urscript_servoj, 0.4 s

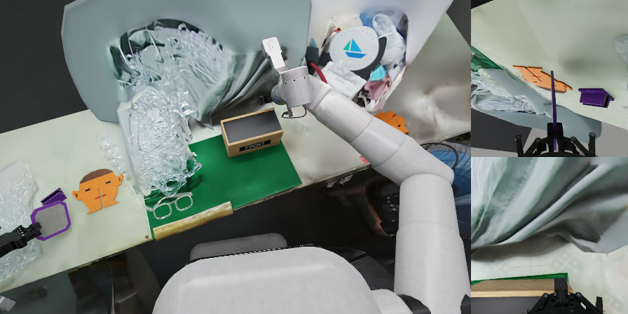R joints 62 33 -62 -83 116 50 -62, 579 -155 141, 50 7 -86, 14 -99 0, 0. L joints 71 67 -50 -72 113 -18 64, 286 556 107, 63 -50 -60, 29 86 -41, 4. Camera 119 20 844, 37 -5 -93, -15 -99 0
servoj([1.0851, 0.5789, -1.0856, -1.4506, 2.0261, 0.8764, -1.0740]) # right
rq_move(255) # right
servoj([1.2378, 1.1706, -0.8812, -1.2548, 1.9756, -0.3057, 1.1104]) # left
rq_move(241) # left

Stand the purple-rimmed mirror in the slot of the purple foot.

servoj([1.2366, 1.3002, -0.9368, -1.2083, 2.1260, -0.3127, 1.1512]) # left
rq_move(255) # left
